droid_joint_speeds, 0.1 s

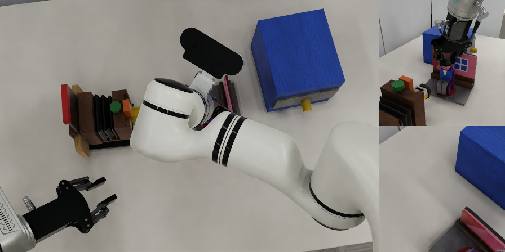R joints 85 124 -120 -38 -147 -85 282, 421 -51 106, 30 -25 -92, -65 -76 -1, 27. L joints -10 -67 150 83 3 35 -43, 283 155 131, 37 -78 -50, -90 -43 0, 29. Camera 168 24 921, 26 -4 -97, -14 -99 0

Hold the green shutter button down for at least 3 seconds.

[0.00, 0.00, 0.00, 0.00, 0.00, 0.00, 0.00, 0.51, 0.00, 0.00, 0.00, 0.00, 0.00, 0.00, 0.00, 0.51]
